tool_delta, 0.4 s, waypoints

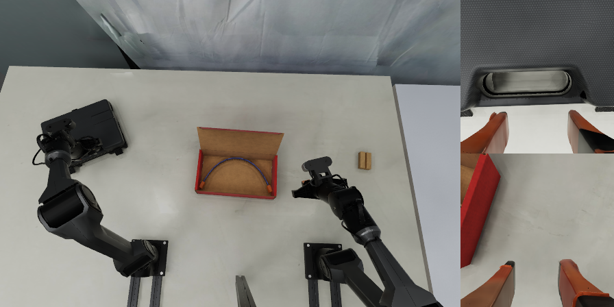R 259 840 169, -9 92 37, 97 0 23, 36. L -502 881 283, -6 98 16, 92 -1 39, 50. Camera 971, 0 95 31, 100 0 0

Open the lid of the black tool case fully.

R506499494501503500501 L507495496500503499501
